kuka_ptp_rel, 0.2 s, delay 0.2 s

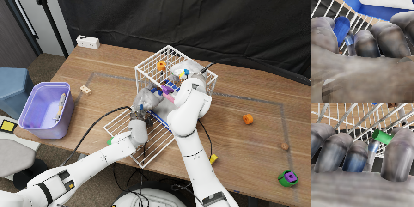R joints -35 1 -33 -111 -87 -51 55, 633 1 271, 30 51 -81, -81 58 7, 27, tips -47 -151 218, -48 -197 219, -19 -163 137, 1 -168 131, 22 -172 125. L joints 38 19 46 -80 -2 16 44, 670 65 101, 65 -63 -41, 69 72 0, 22, tips -40 146 213, -42 191 217, -11 152 137, 10 155 132, 31 158 127. Camera 35 -43 880, 58 12 -80, 21 -98 0

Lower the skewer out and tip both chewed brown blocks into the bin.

R: PTP_REL {A1 1.21, A2 -1.19, A3 0.53, A4 -2.72, A5 -2.39, A6 -0.32, A7 5.26}
R: GRIP(29.9)
L: PTP_REL {A1 4.64, A2 4.42, A3 -1.13, A4 -7.52, A5 -0.34, A6 1.40, A7 0.73}
L: GRIP(2.7)
